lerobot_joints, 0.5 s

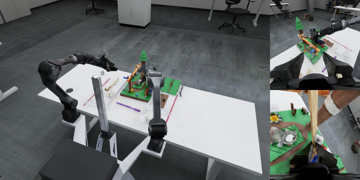R joints 24 134 -95 7 10 -49, 554 -47 86, 66 24 -71, 72 -49 49, 11. L joints -6 68 -48 -62 37 72, 322 132 277, 63 -58 -52, -68 -74 0, 59. Camera -614 -423 926, 72 31 -62, 38 -92 -1
{"right_j1.pos": 23.8, "right_j2.pos": 133.6, "right_j3.pos": -95.2, "right_j4.pos": 6.9, "right_j5.pos": 10.4, "right_j6.pos": -49.5, "right_grip.pos": 11, "left_j1.pos": -6.3, "left_j2.pos": 67.9, "left_j3.pos": -48.0, "left_j4.pos": -62.0, "left_j5.pos": 36.7, "left_j6.pos": 71.8, "left_grip.pos": 60}

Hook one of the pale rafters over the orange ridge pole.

{"right_j1.pos": 23.6, "right_j2.pos": 133.7, "right_j3.pos": -94.9, "right_j4.pos": 7.5, "right_j5.pos": 10.4, "right_j6.pos": -50.1, "right_grip.pos": 0, "left_j1.pos": -6.3, "left_j2.pos": 67.9, "left_j3.pos": -48.0, "left_j4.pos": -62.0, "left_j5.pos": 36.7, "left_j6.pos": 71.8, "left_grip.pos": 60}
